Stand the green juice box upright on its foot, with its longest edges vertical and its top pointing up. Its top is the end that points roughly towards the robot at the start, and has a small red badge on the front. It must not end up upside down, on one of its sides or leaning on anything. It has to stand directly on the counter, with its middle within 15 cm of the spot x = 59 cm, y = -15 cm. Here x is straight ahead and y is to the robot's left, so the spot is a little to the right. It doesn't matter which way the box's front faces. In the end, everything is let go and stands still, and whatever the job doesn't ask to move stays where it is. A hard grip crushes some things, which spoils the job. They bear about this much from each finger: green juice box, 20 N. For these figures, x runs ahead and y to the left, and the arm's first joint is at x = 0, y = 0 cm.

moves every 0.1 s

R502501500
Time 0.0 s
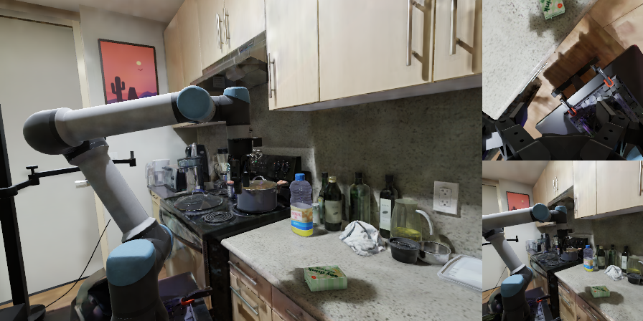C506 R499540435500600500472500404085

R506504500500500499500
R513509499500499498500
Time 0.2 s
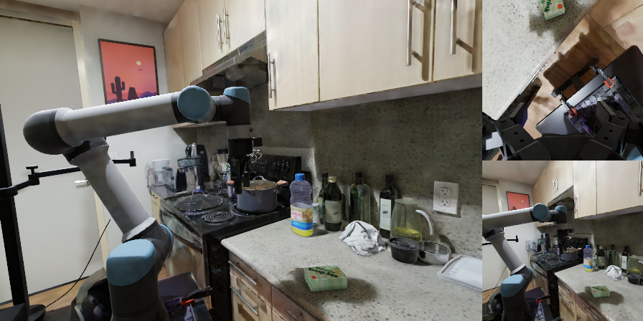C506 R500540435500600500472500404085

R521515499501499496500
R530522498501498495500
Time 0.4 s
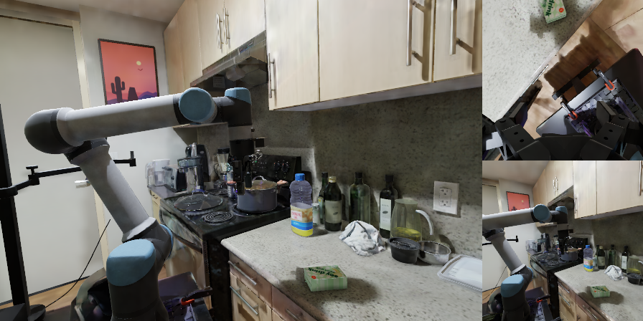C506 R502541435502600500473501404085

R538529498502498493500
R545535497502497492500
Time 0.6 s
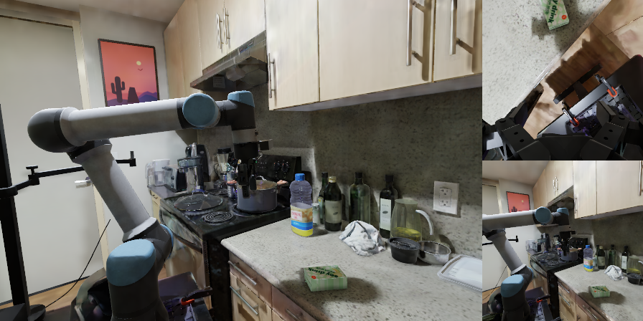C506 R507544435505600501474502404085

R550541496502496490500
R553546494502496489500
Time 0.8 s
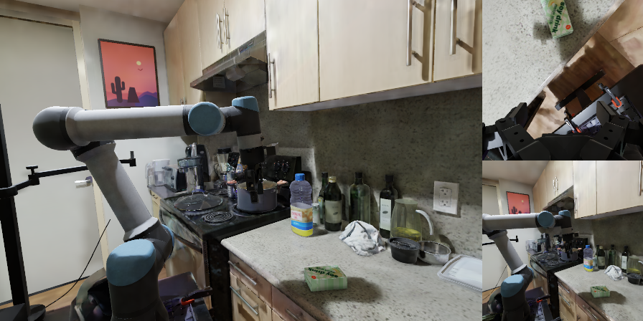C506 R513549435509600502475504403085

R555550493501495487500
R556553491501495486500
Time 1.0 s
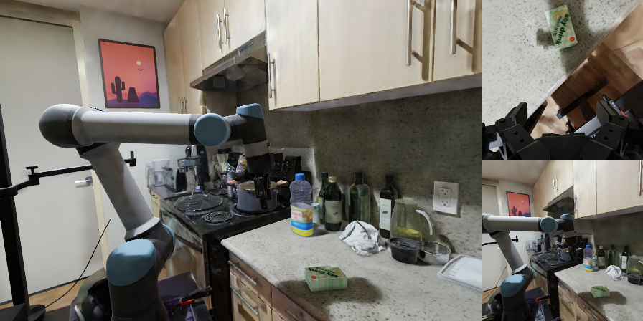C506 R520554434515599503477506403085

R555556490501495485500
R553557488500495485500
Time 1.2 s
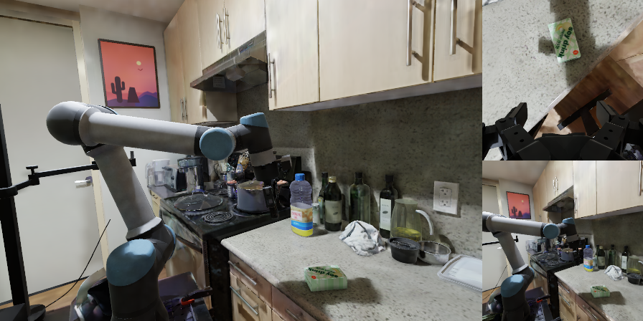C506 R527560433521598503480508402085

R549558487500494484500
R544558487499494484500
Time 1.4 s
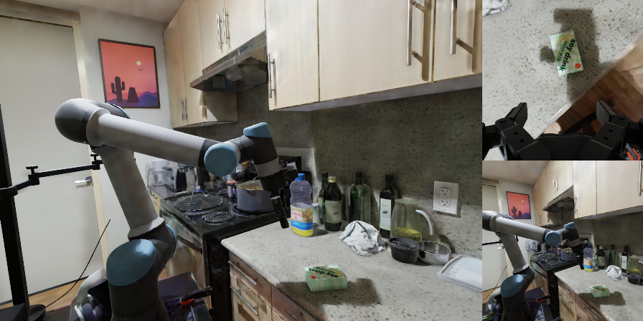C506 R533567431528596504483509402085

R539556486499494483500
R533554486498494483500
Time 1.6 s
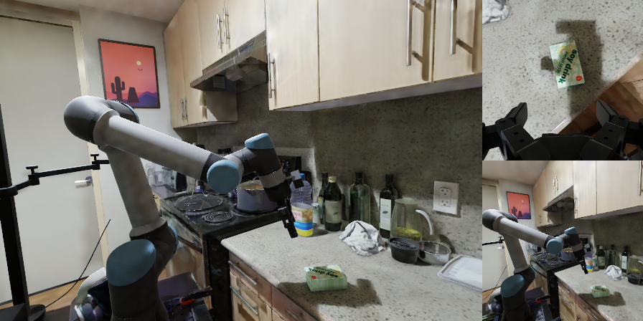C506 R539573430535594504486510401085

R527551486498494482500
R520548486497494483500
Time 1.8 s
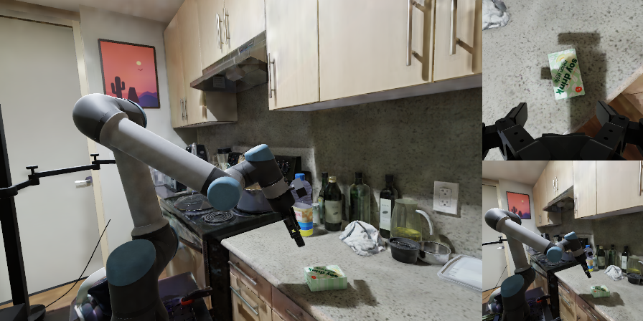C506 R542579428542591505489510401085

R514544486497494483500
R508539487496494483500
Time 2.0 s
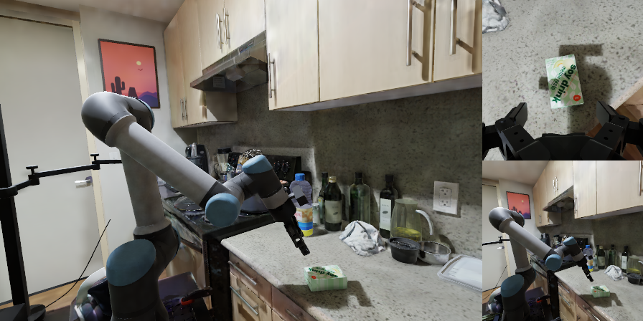C506 R545584427548588505493509401085

R502534488496494484500
R498529489495495485500
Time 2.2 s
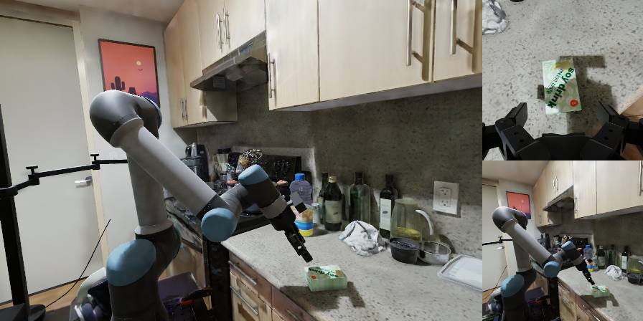C506 R546588425554584504496508400085

R494525491495495486500
R491521492495496487500
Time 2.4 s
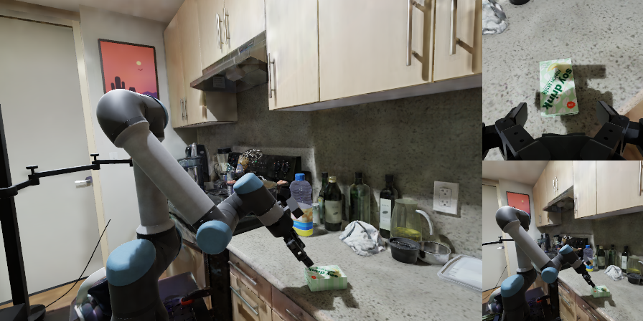C506 R546591424559580504498506400085

R489517493495496488500
R488513495496497489500
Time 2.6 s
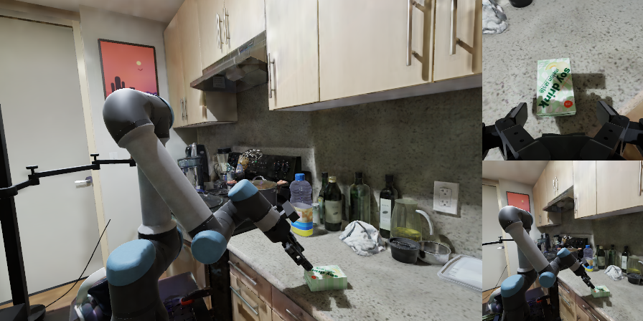C506 R545593423564577503500504400085

R488510496496497490500
R488508497497497492500
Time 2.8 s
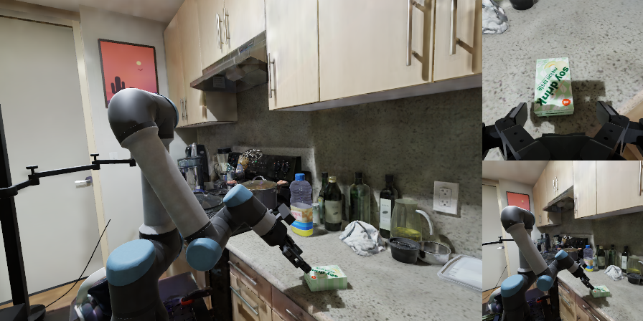C506 R543594422567574503502502400085

R490506498497498494500
R492505498498498496500
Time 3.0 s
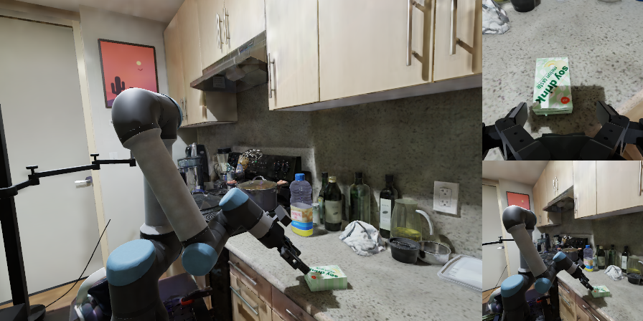C506 R542595422570572502503501400085

R494504499
R495504499
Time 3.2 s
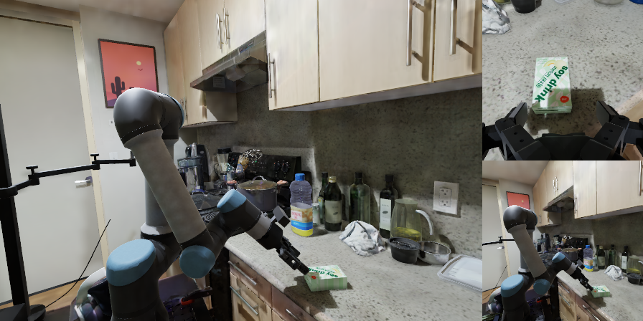C506 R542595422571571502503500400085

R496503500
R497503500
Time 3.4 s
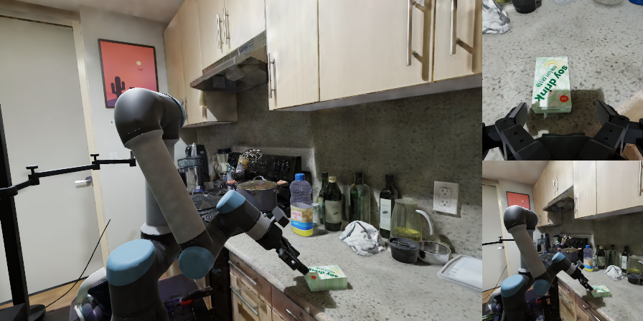C506 R542595422571570502504500400085

R497503500
R498503500
R498503500
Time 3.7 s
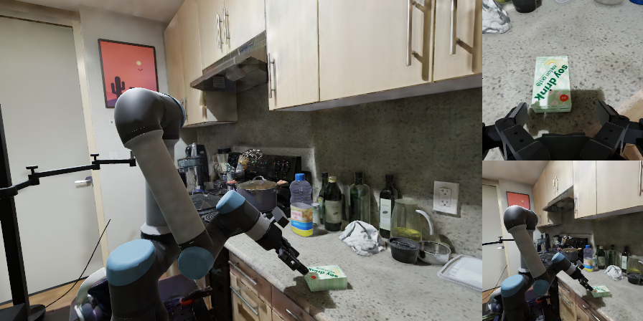C506 R541595422571571502504500400085

R498502500
hold
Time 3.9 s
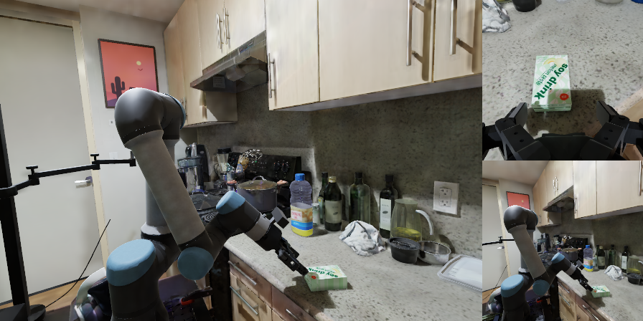C506 R541596422571571503504500400085

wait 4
R503502503
R506504505
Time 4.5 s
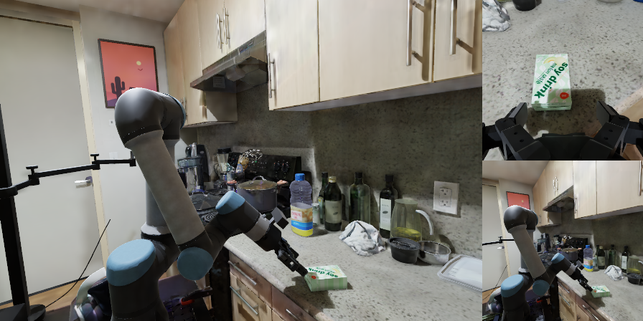C506 R541596422570571503504500400085

R509507508
R513510510
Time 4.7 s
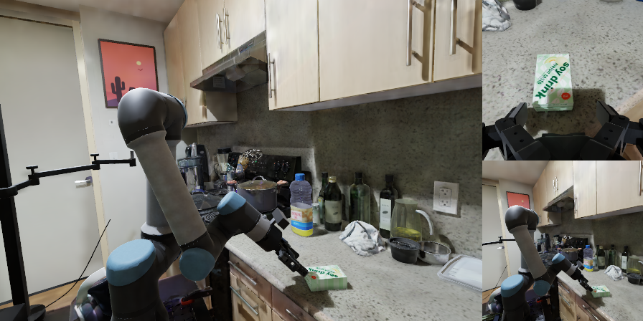C506 R542597423570571503504500400085

R512509510
R514511509500499499500
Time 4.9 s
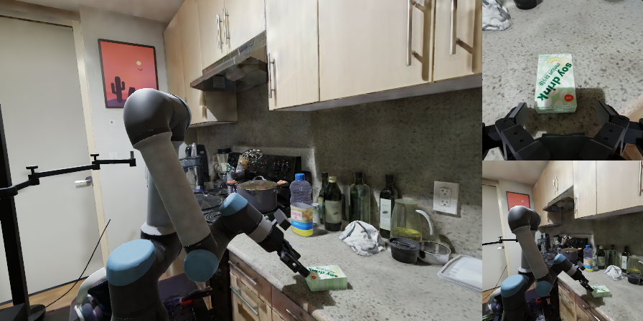C506 R543598424570571503504500400085

R515512509
R514510507
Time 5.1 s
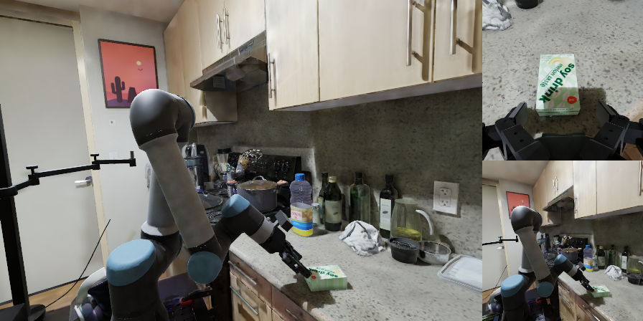C506 R545600425570571503504500400085

R515511506
R515511505
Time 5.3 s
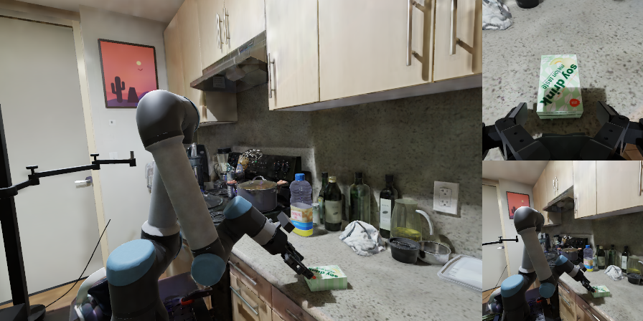C506 R546601425571571503504500400085

R514511504
R514511503
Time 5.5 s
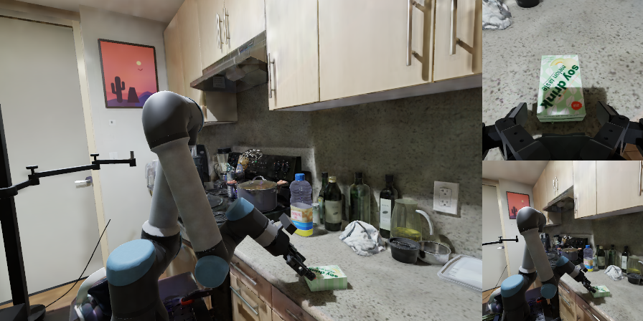C506 R548602426571571503504500400085

R514511502
R513510502
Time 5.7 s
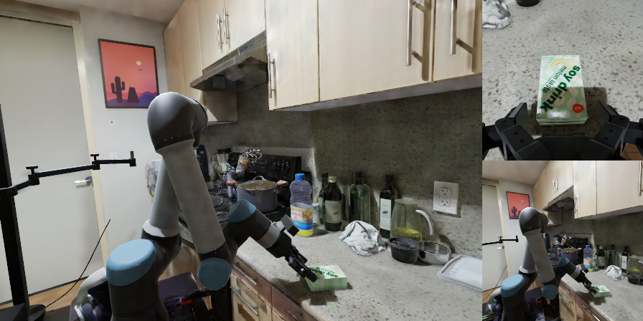C506 R549604426571571503504500400085

R513509501
R512508501
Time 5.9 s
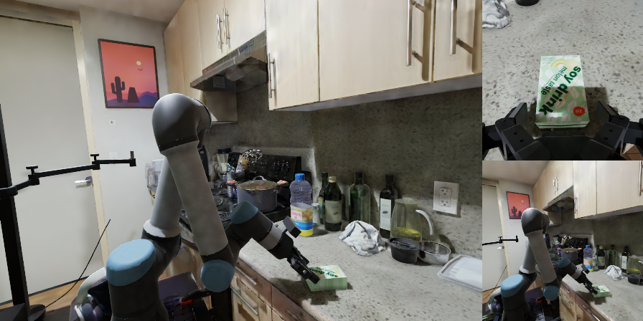C506 R551605426571571503504500400085

R511508501
R510507501
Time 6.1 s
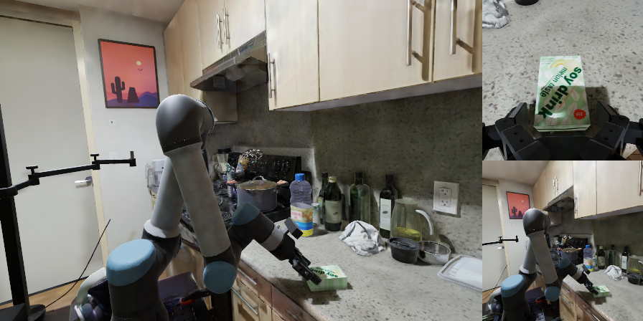C506 R552606426571571503504500400085

R509506501
R508506501
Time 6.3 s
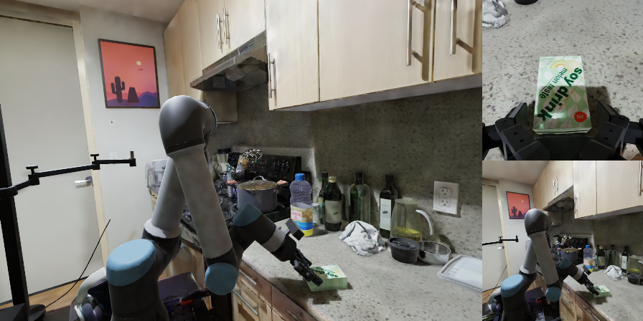C506 R553607426571571503504500400085

R507505501
R507504501
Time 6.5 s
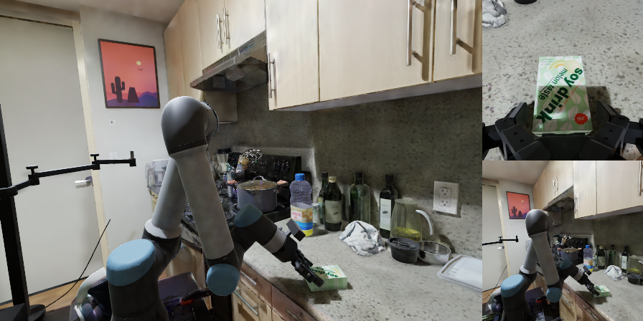C506 R553608426571571503504500400085

R506504501
R506503501
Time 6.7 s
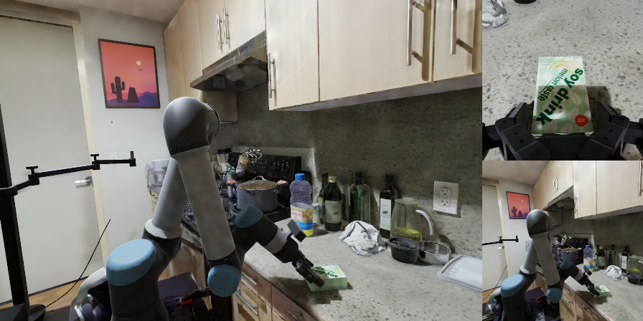C506 R554608426571571503504500400085

R505503501
R505503501
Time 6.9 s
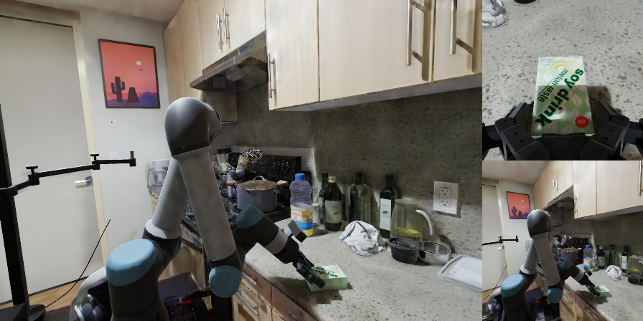C506 R554609426571571503504500400085

R505503501
R505502501
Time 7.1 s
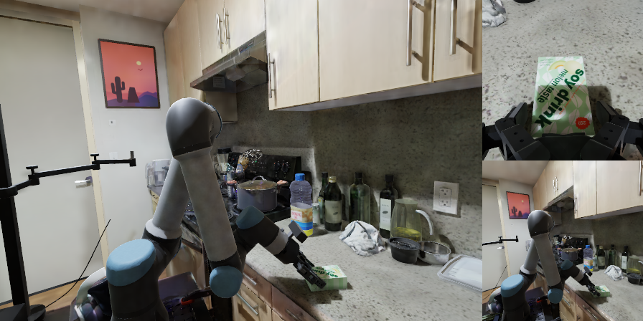C506 R555609426571571503504500400085

R505502501
R505502501
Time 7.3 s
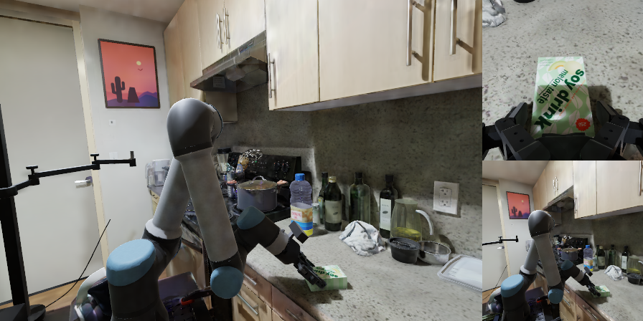C506 R555609426571571503504500400085

R505502501
R505502501
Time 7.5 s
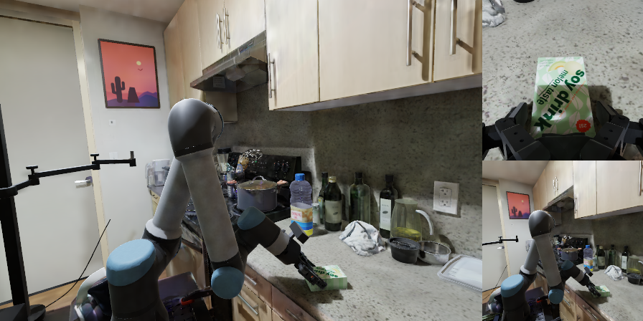C506 R556610426571571503504500400085

R505502501
R504502501
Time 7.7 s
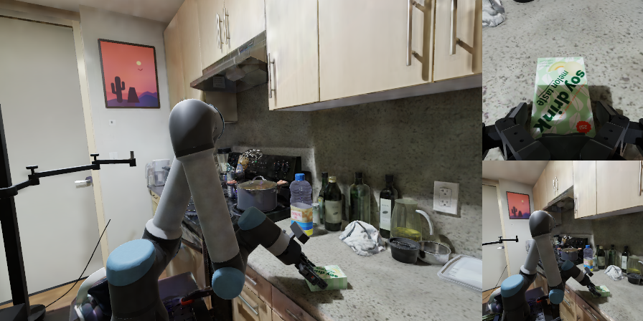C506 R556610426571571503504500400085

R504503501
R504502501
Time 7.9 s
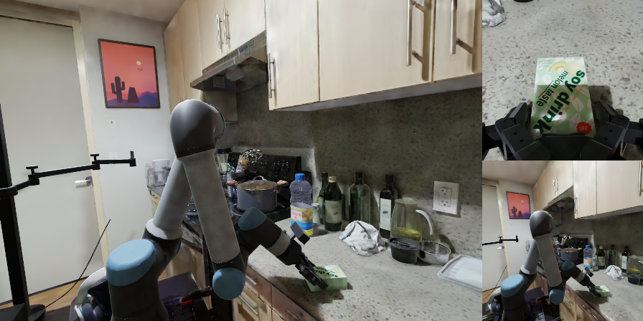C506 R556610426571571503504500400085

R503501501500499500478
R503501501500499500478
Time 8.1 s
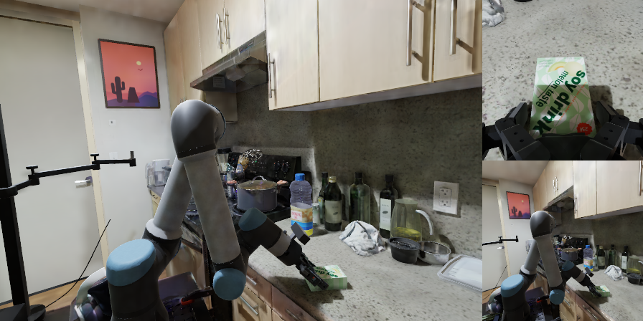C506 R557610426571571503505500400085

R502500501500499500478
hold
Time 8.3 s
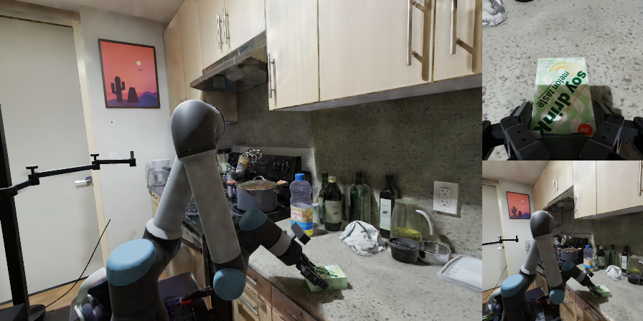C506 R557610427571571504505500400071

R501500500500500500485
hold
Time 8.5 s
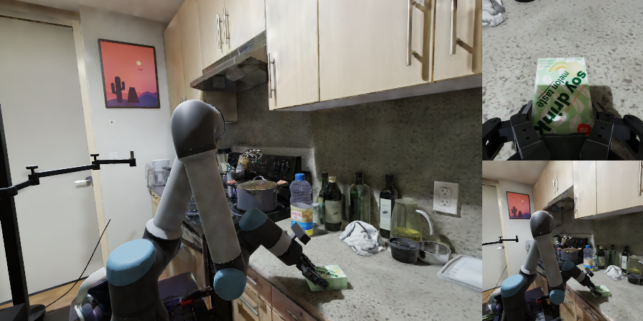C506 R557610427571571504505500400063

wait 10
R500493501499500502500
R500486501499500505500
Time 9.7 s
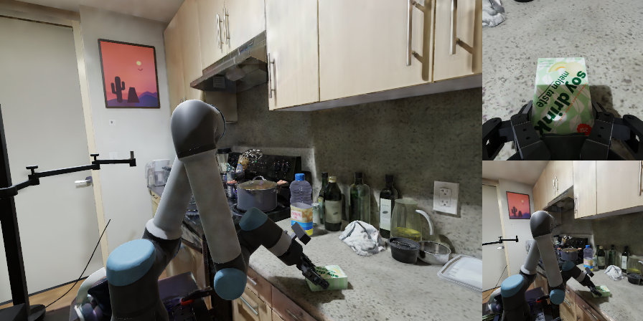C506 R557610427570571503505500400063

R502479501499500512500
R504474501499500519500
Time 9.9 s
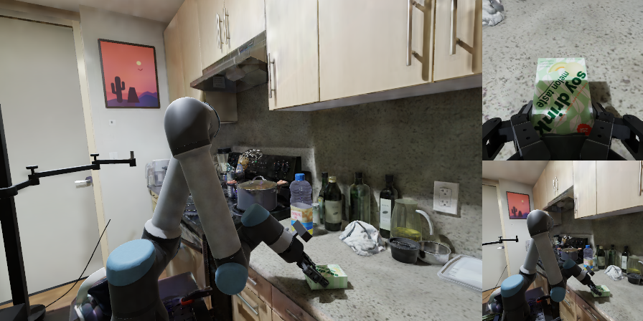C506 R557609427567574503505500400063

R508473502499500525500
R511473503499500529500
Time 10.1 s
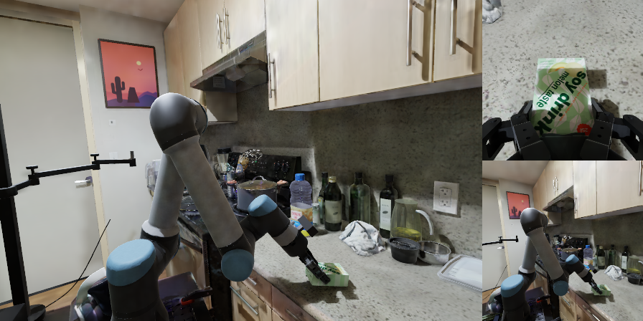C506 R558606427559581503505500400063

R515474504498500531500
R517475505498500532500
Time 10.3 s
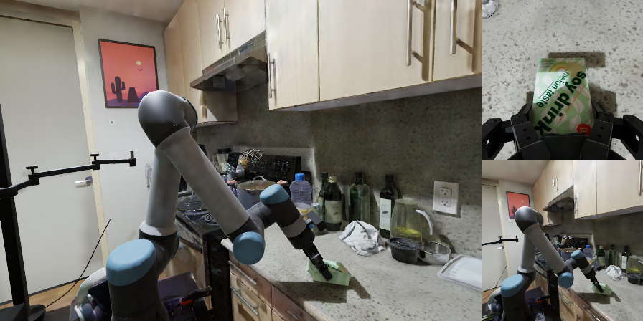C506 R560604427548588502504500400063

R518477505498500531500
R519479505499499529500
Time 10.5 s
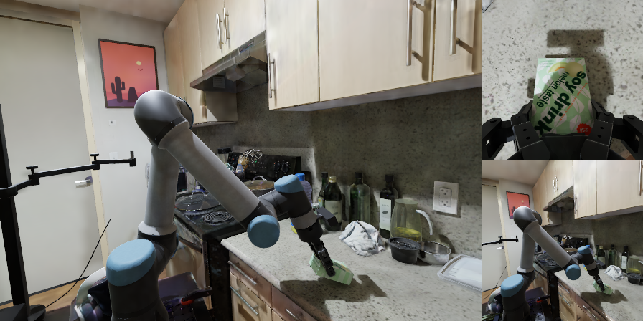C506 R562602427535594501504499400063

R516482505499499524500
R516485504499499523500
